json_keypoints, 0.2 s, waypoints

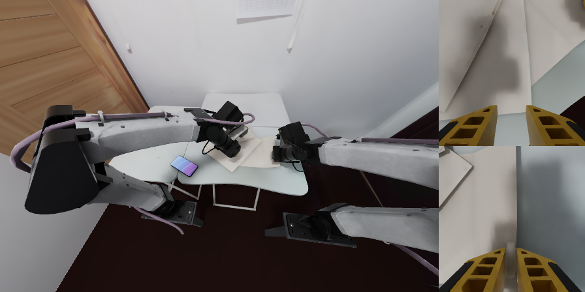R 279 -178 45, 49 3 -87, 2 -100 -2, 9. L 247 41 122, 34 -30 -89, -65 -76 0, 27. Camera -60 31 554, 59 12 -80, 12 -99 -6
{"right": {"points": [219.8, -181.6, 149.3, 278.3, -163.4, 45.1, 279.0, -192.1, 44.4]}, "left": {"points": [205.8, 76.2, 229.3, 231.5, 22.9, 122.3, 262.1, 58.2, 122.3]}}

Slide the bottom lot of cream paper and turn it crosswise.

{"right": {"points": [215.5, -184.0, 133.3, 270.0, -178.2, 26.1, 269.9, -198.1, 26.8]}, "left": {"points": [203.8, 69.8, 224.8, 229.5, 16.9, 117.7, 260.0, 51.6, 117.8]}}
